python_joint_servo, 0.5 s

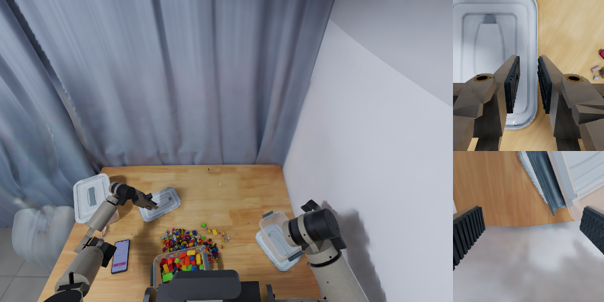R joints 32 115 47 100 -118 -59 37, 283 -446 168, -1 2 -100, 100 -1 -1, 76. L joints -142 -77 127 -62 -50 81 34, 597 348 113, 22 -36 -91, -86 -51 0, 17. Camera -84 -34 1258, 70 -3 -71, -3 -100 2
right.servo_j([0.560, 2.010, 0.821, 1.738, -2.061, -1.023, 0.642])
right.gripper.move(0.076)
left.servo_j([-2.475, -1.351, 2.210, -1.084, -0.870, 1.412, 0.589])
left.gripper.move(0.017)

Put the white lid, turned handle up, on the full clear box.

left.servo_j([-2.314, -1.332, 2.212, -1.123, -0.823, 1.296, 0.615])
left.gripper.move(0.016)
